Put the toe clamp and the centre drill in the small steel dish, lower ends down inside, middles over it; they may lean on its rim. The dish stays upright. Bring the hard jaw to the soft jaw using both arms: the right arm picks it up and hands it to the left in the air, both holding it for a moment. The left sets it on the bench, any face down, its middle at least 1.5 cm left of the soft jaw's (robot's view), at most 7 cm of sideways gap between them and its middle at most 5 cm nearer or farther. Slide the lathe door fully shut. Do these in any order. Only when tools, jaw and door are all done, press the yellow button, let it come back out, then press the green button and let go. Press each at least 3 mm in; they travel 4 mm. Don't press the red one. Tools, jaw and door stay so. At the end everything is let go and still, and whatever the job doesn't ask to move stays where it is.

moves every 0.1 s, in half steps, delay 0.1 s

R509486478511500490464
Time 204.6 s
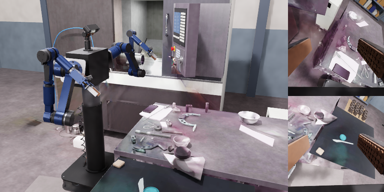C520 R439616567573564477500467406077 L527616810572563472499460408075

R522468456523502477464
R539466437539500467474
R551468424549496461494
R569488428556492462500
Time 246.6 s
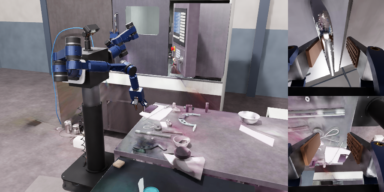C520 R492668644514591540406500534047 L415569999501453588400500501042

L487500505
L489500504
L492500501
hold
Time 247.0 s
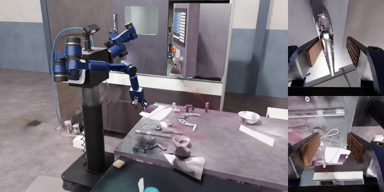C520 R492668644514591540406500534047 L413569999501453588400500501042

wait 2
L506512476
L512524451
L515540424
L518550404
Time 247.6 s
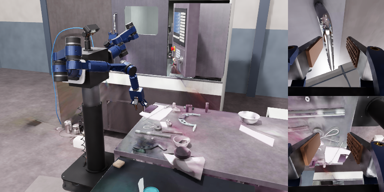C520 R492668644514591540406500534047 L413573994500453588400500500042

L543552409492506503500
L570552419488510507500
L590544431486514507500
L599540440485516506500
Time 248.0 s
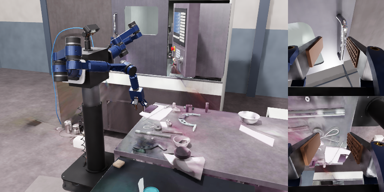C520 R492668644514591540406500534047 L424584975506459591400497506042

L602538441486516507500
L604540441484518508500
L603538439483518506500
L603538439484516508500
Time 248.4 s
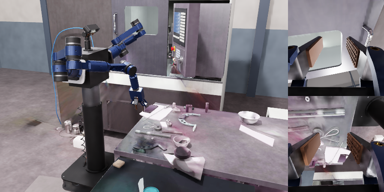C520 R492668644514591540406500534047 L446593962520471594402494519042

L604538441484516508500
L606536440485518506500
L606536440486518507500
L603538439484518508500
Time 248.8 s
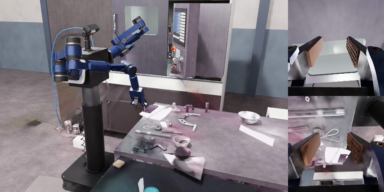C520 R492668644514591540406500534047 L469602949534484593406491533042

L605538438483518506500
L605536438485518506500
L609534437485518506500
L607536437486518507500
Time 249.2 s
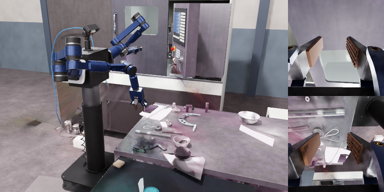C520 R492668644514591540406500534047 L491611936546498589412490546042

L607536437485518506500
L605536438483518506500
L606534435483518506500
L606534435484518504500
